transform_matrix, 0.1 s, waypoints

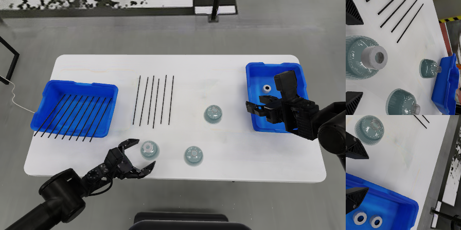R 511 -272 140, 60 25 -76, 40 -92 1, 50. L 351 123 28, 56 -67 -49, -77 -64 0, 103. Camera 151 -1 856, 39 4 -92, 3 -100 -3
right matrix: 0.694 0.398 0.599 0.511 0.309 -0.917 0.251 -0.272 0.650 0.011 -0.760 0.140; gripper: 0.050
left matrix: 0.313 -0.768 0.558 0.351 -0.381 -0.640 -0.667 0.123 0.870 -0.004 -0.493 0.028; gripper: 0.103

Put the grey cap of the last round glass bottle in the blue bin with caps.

right matrix: 0.688 0.440 0.577 0.493 0.337 -0.898 0.282 -0.230 0.642 0.000 -0.766 0.141
left matrix: 0.315 -0.770 0.555 0.356 -0.382 -0.638 -0.668 0.118 0.868 -0.001 -0.496 0.022
